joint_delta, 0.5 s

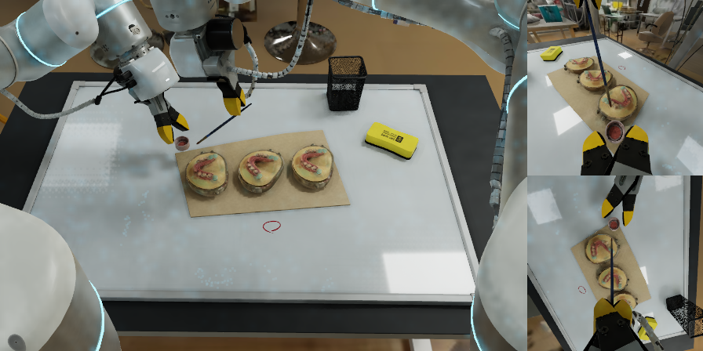R joints -105 21 15 78 -89 -11 74, 762 55 188, -5 -19 -98, 96 -28 0, 3. L joints 89 48 25 66 44 3 33, 807 182 74, -42 -49 -77, -76 65 0, 30. Camera 62 29 838, 64 -2 -77, -3 -100 0

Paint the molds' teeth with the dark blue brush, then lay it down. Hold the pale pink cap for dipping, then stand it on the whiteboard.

R505524459528509534480497 L500500500500500500500470
